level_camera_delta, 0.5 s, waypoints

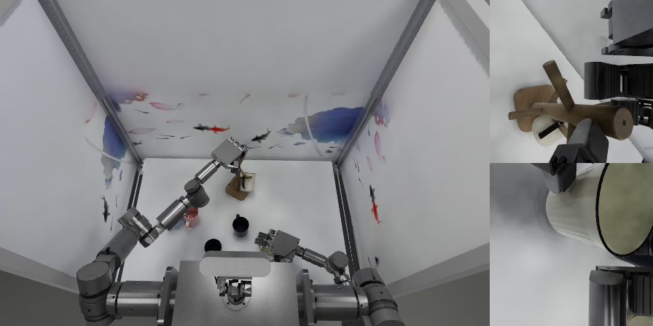R 127 1321 376, -23 97 8, 58 20 -79, 67, tips -58 -56 143, -82 -139 145, -52 -147 140, -6 -90 64. L -26 1131 741, 15 99 3, 26 -6 96, 0, tips -57 96 112, -59 121 118, -22 94 84, -11 105 32. Camera 1418, 1 84 54, 100 -1 0

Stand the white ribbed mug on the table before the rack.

R501505499501500502489t500500500i500501500m500501500r500500500 L500500500500500500500t500500501i500500500m500500499r500500500
